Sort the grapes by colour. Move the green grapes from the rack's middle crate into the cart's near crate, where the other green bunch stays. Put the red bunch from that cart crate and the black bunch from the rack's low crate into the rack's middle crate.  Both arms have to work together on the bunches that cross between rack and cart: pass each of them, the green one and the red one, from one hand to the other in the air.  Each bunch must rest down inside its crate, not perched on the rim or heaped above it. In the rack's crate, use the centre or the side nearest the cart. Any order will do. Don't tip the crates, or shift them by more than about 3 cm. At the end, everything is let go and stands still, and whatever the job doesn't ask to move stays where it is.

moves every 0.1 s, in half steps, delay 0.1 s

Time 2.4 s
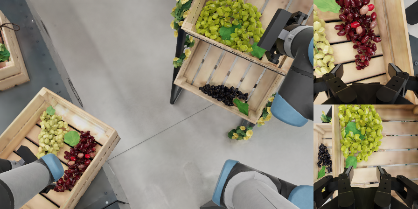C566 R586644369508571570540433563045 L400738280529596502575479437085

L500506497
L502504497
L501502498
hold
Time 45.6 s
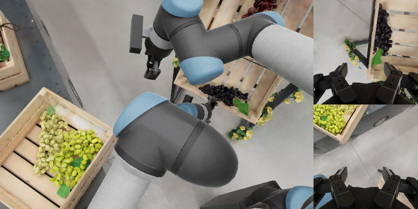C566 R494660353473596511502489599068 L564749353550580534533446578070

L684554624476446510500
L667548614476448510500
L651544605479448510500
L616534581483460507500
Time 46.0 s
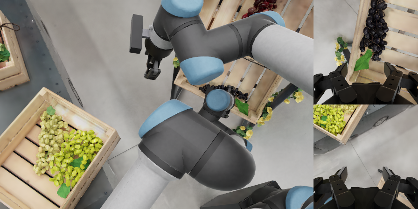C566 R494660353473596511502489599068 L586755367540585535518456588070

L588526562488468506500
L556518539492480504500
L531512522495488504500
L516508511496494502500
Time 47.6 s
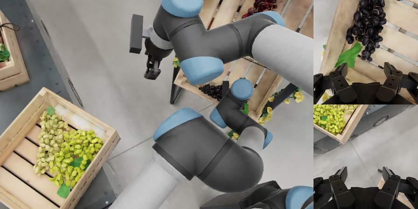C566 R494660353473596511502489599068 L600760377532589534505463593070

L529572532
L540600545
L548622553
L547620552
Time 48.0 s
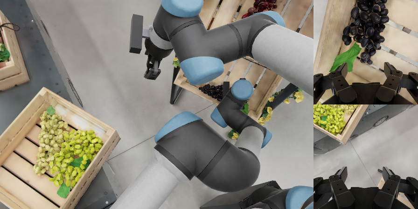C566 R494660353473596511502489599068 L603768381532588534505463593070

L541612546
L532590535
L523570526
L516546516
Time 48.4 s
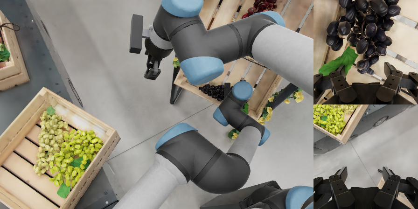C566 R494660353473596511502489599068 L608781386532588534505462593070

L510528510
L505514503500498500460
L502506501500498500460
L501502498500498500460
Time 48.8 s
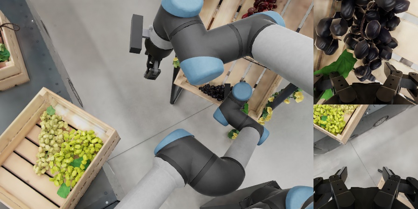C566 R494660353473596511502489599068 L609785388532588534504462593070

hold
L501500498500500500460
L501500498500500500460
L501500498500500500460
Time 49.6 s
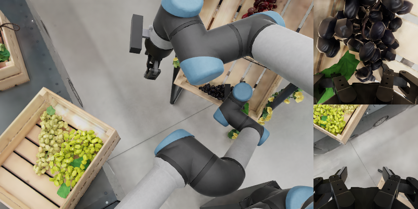C566 R494660353473596511502489599068 L609786388531588535504462593049

L496452495500502500490
L491430489
L476420496501520496490
L465418505500534493490
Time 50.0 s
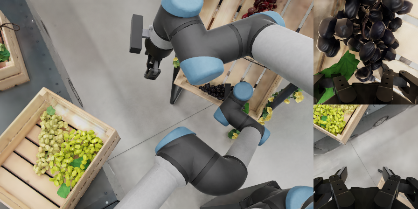C566 R494660353473596511502489599068 L608783387531589534504463593048

L439416511502558490490
L416416515506576487490
L384408492514592488490
L358400466520600485490
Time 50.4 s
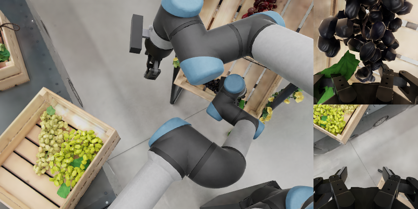C566 R494660353473596511502489599068 L602774387540588526523463590048

L338392438526602484490
L328388418530602485490
L323388408533600484490
L319388403535598485490
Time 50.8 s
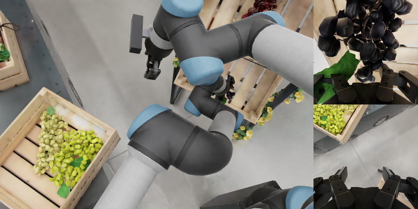C566 R494660353473596511502489599068 L584764380553583513555454570048

L316390403535596488490
L314392404537594492490
L310394409539592496490
L305398412540588501490
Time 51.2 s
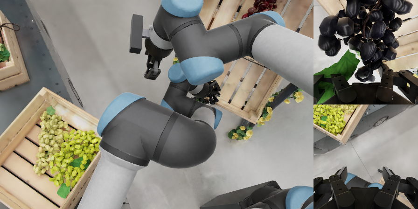C566 R494660353473596511502489599068 L562752368560580501574443535048

L300400419546584508490
L296404426548582512490
L294408432552578517490
L291410436557576520490
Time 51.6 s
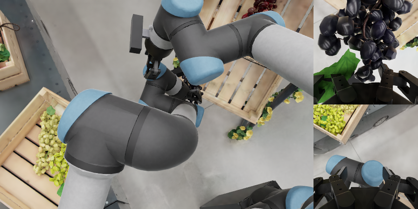C566 R494660353473596511502489599068 L535739357556582494582443491048

L290412441557574523490
L289412443559574524490
L288408447557574527490
L289404450554574531490
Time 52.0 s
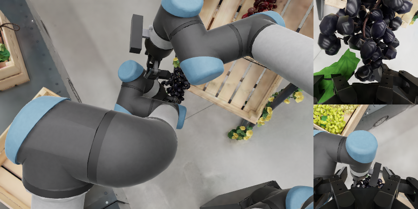C566 R494660353473596511502489599068 L513731350548588498579455458047

L290396455551574536490
L292390462547576540490
L299376474542576549490
L305364486536576557490
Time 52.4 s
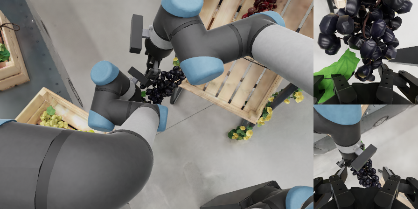C566 R494660353473596511502489599068 L485718344534594505563482425047

L315354507535568566490
L324346525534560570490
L344354542535546566490
L363364553535534561490
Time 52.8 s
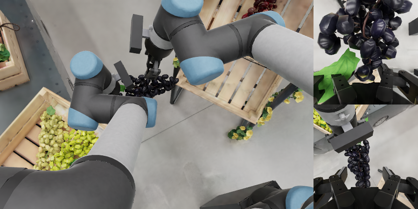C566 R494660353473596511502489599068 L466704345513598512544505410047

L396390551530522548490
L422412545524514536490
L452440534518508523490
L471458524511504512490
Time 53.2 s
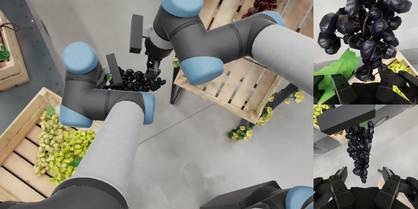C566 R494660353473596511502489599068 L452691350494597523530524408047

L484472516507502507490
L490480510
L493484510
L496486509
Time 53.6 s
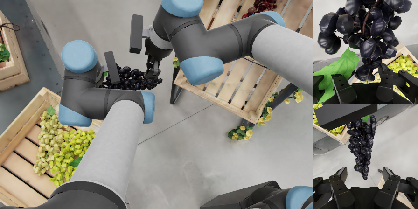C566 R494660353473596511502489599068 L450688351490596526527528408047

L497488508
L498492506
L499494502
hold
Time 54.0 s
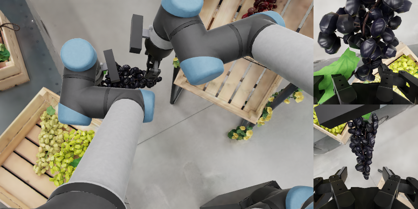C566 R494660353473596511502489599068 L449687352490596527527529408047

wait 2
L501504498
L501504498
L501504498
L501504498
L501504498
L501504498
R500512497504500501500 L501504498
R498522496508502503500 L501504498
R493552493517504504500 L500504497
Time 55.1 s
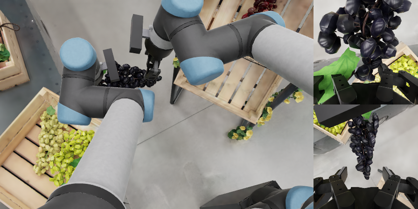C566 R494660354472595512502489599068 L449686353490596527527529408047

R488580489523506506500 L500504497
R481606496521506508500
R473624503518504505500
R470620508512502504500
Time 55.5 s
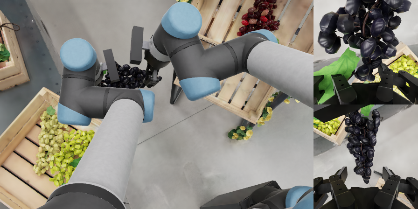C566 R492668353471594520504481598068 L449687352490596527527529408047

R469612513508502503500
R473592510
R479574510
R485550507
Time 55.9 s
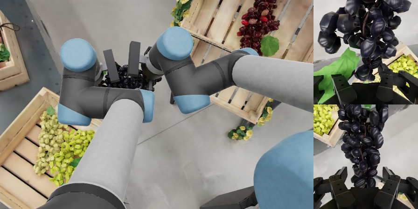C566 R489681355469592524506477597068 L449687352490596527527529408047

R490532503
R496518499498500499460
R497508498498500499460
R500504497500500500460
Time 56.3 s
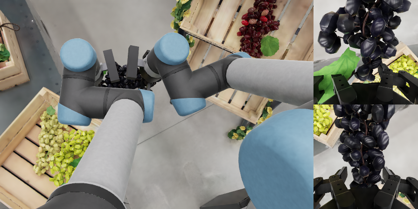C566 R488686356469592524506477597068 L449687352490596527527529408047

hold
R500498500500500500460
R500500497500500500460
R500500497500500500460
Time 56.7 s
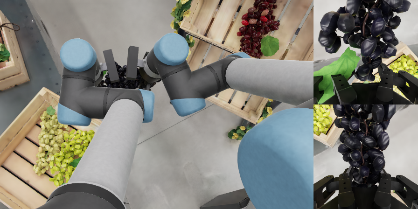C566 R487686356470592524506477597042 L449687352490596527527529408046

R500500497500500500460
R500498497500500500460
R500498500 L502498501501500498530
R500498500 L502498501501500498530
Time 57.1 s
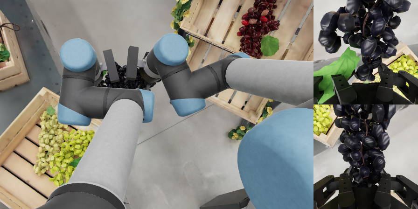C566 R487686356470592524506477597042 L449687352490596527527529408046

L502498501501500498530
L502498501500500500530
L500488497500500500530
L497480493500500500515
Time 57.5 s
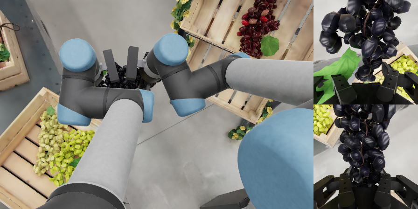C566 R487686356470592524506477597042 L449687352490596527527529408068

R510492497502504501490 L493454483
R518484495503510502490 L486430471
R547464489505524506490 L467416453
R572444484509540509490 L448408439
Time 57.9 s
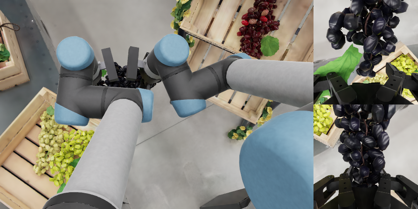C566 R488686355470592525507477597042 L449682351490596527527529408076

R610420482512560514490 L423424429
R640402481517576517490 L405440424
R667394485521588522490 L396458425
R685390490523596526490 L394472428
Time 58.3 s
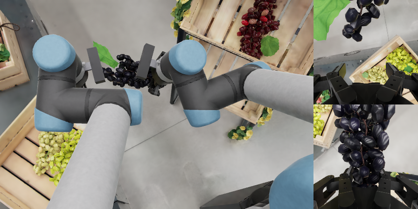C566 R502676352472589537533473590042 L439672342490596527527529408076

R700394501525602530490 L410482440
R706398510526604533490 L428488452
R711404523528604537490 L452492467
R712408531528604537490 L472494478
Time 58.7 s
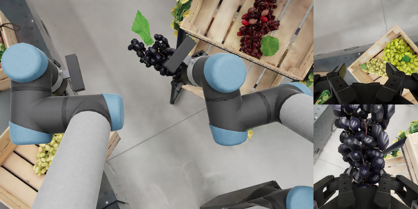C566 R526663353482581556570471565042 L429670336490596527527529408076

R703414562531604536490 L485496487
R695420588532604535490 L491498491
R664436629534596528490 L495498494
R635448660534590524490 L496498495
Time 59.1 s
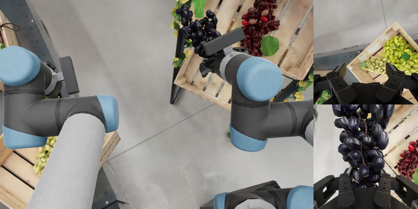C566 R546654359495573569592477531042 L427670335490596527527529408076

R598472688531578519490 L498498496
R570492707527570517490
R542522702519560515490
R521546690513554516490
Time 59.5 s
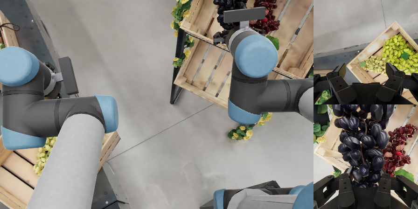C566 R561650383516563576598485492042 L427670334490596527527529408076

R500574668503546519490
R486594649497540522490
R482602627492534521490
R480604608491528520490
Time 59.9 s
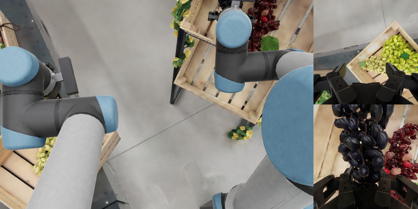C566 R561657401524564573597492475041 L427670334490596527527529408076

R489594585494520515490
R496582568495514511490
R506566551498508506490
R511554540498506503490
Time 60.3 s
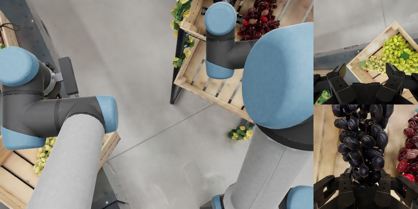C566 R559668412526568569594498467041 L427670334490596527527529408076

R512538528
R509524519
R508514513
R506506509
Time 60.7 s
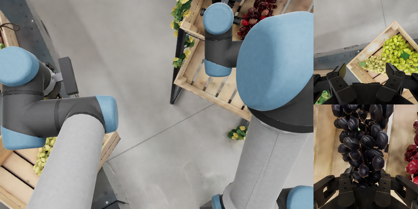C566 R559674415526569568594498465041 L427670334490596527527529408076

R505502506
R505502506
R505500503
R503500502
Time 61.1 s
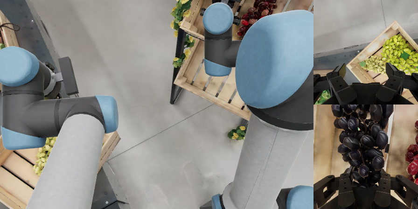C566 R560674416526569568594498465041 L427670334490596527527529408076

hold
hold
hold
R500500500500500500525
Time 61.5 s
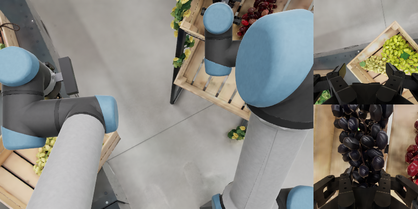C566 R560674416527569568594498465041 L427670334490596527527529408076

R498500499500500500525
R500498497500500500525
R500498497500500500525
R495490489500500500525
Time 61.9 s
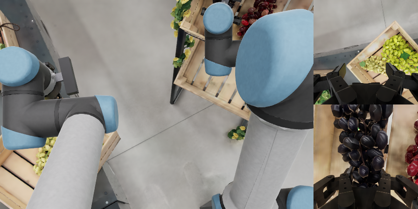C566 R560674416527569568594498465049 L427670334490596527527529408076

R491480481500498500509
R484454457
R477432435
R481406401
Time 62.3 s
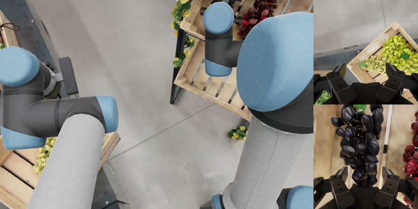C566 R560672414527569568594499465066 L427670334490596527527529408076

R486386373
R490374344500500500519
R489370324500500500519
R485382323500500500519
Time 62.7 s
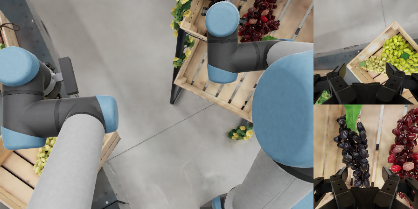C566 R558657398527568568594499465066 L427670334490596527527529408076

R481396328500500500519
R483422361500500500510
R484444391
R489466429
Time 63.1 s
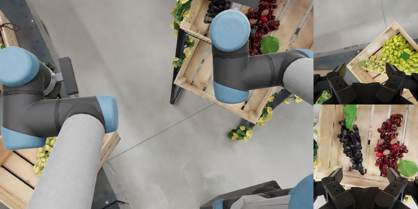C566 R556645381527568568594499465085 L427670334490596527527529408076

R492482455
R496492475
R496498485
R497502490
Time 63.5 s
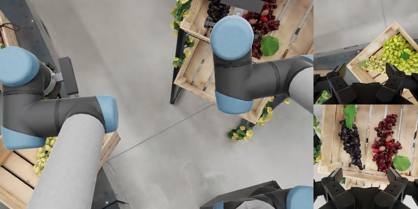C566 R555642375527568568593499464085 L427670334490596527527529408076

R497502493
R498502496
hold
hold
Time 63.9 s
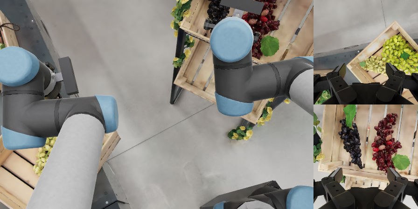C566 R555642374527568568594499465085 L427670334490596527527529408076

hold
hold
hold
hold
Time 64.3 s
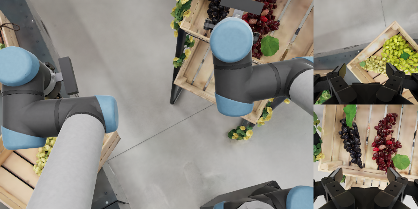C566 R555642374527568568594499465085 L427670334490596527527529408076

hold
hold
hold
hold
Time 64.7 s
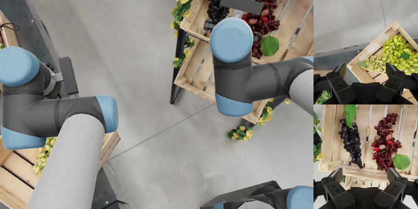C566 R555642374527568568594499465085 L427670334490596527527529408076

hold
hold
hold
hold
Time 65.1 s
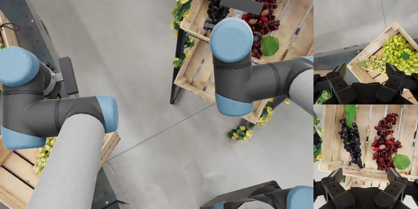C566 R555642374527568568594499465085 L427670334490596527527529408076

done
